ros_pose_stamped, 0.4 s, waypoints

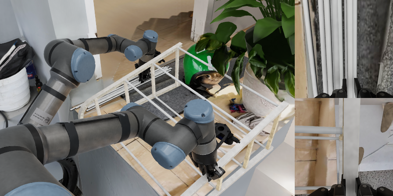R 356 -468 181, 18 -14 -97, -26 -96 9, 17. L 832 172 38, 3 22 -97, -22 -95 -22, 15. Camera -221 -644 953, 63 47 -62, 59 -80 0
right_pose: {position: {x: 0.3558, y: -0.4676, z: 0.1812}, orientation: {x: 0.985, y: -0.125, z: 0.100, w: 0.058}}
right_gripper: {position: 0.0174}
left_pose: {position: {x: 0.8323, y: 0.1718, z: 0.0380}, orientation: {x: -0.987, y: 0.114, z: -0.003, w: 0.113}}
left_gripper: {position: 0.0149}

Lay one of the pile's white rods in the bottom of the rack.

right_pose: {position: {x: 0.3559, y: -0.4677, z: 0.1814}, orientation: {x: 0.985, y: -0.125, z: 0.100, w: 0.058}}
right_gripper: {position: 0.0000}
left_pose: {position: {x: 0.8318, y: 0.1743, z: 0.0275}, orientation: {x: -0.987, y: 0.114, z: -0.003, w: 0.112}}
left_gripper: {position: 0.0155}
